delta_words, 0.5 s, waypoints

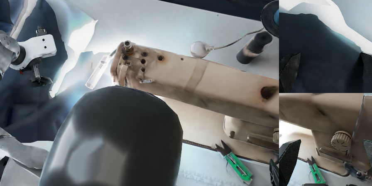R 287 569 97, -13 28 95, 99 5 12, 82. L -246 728 374, 33 93 17, 32 6 -94, 81. Camera 763, 0 92 38, 100 0 0

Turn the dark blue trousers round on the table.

R right 0 tipaway 0 L right 34 down 18 near 22 tipnear 3 cw 3 tipleft 2 open 1
